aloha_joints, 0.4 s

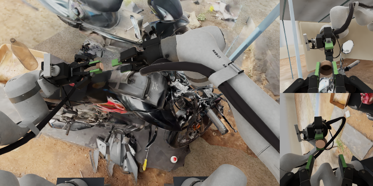R joints 53 -20 -30 -124 61 119 -9, 437 57 1326, -5 91 -41, 12 -40 -91, 57. L joints -27 -11 41 -141 -93 75 139, 442 135 1312, 6 -94 34, -99 -10 -11, 28. Camera 72 1 1928, 40 -3 -92, -1 -100 2
[-0.465, -0.196, 0.708, -2.467, -1.627, 1.304, 2.422, 0.31, 0.933, -0.348, -0.522, -2.159, 1.064, 2.074, -0.164, 0.63]

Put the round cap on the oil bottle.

[-0.466, -0.188, 0.721, -2.500, -1.634, 1.262, 2.435, 0.00, 0.952, -0.323, -0.527, -2.150, 1.122, 2.076, -0.197, 0.62]
